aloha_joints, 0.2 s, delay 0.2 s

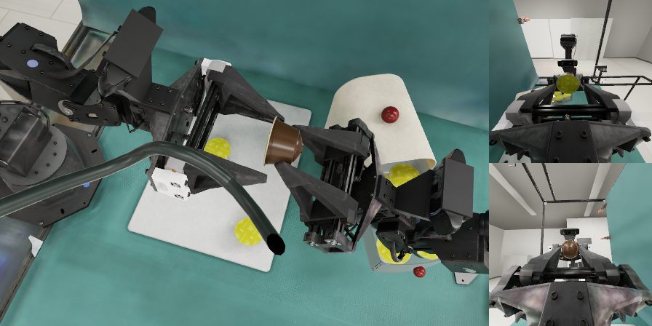R joints 0 12 32 0 -84 1, -4 28 368, -1 77 64, 100 1 0, 41. L joints -3 -27 43 -11 -14 10, -8 57 369, 0 -100 -3, -100 0 0, 65. Camera -212 18 737, 43 13 -89, 29 -96 0
[-0.050, -0.475, 0.743, -0.186, -0.246, 0.180, 0.98, 0.004, 0.210, 0.562, 0.008, -1.474, 0.009, 0.62]

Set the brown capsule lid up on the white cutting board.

[-0.043, -0.474, 0.741, -0.198, -0.248, 0.191, 1.00, 0.004, 0.210, 0.562, 0.008, -1.474, 0.009, 0.47]
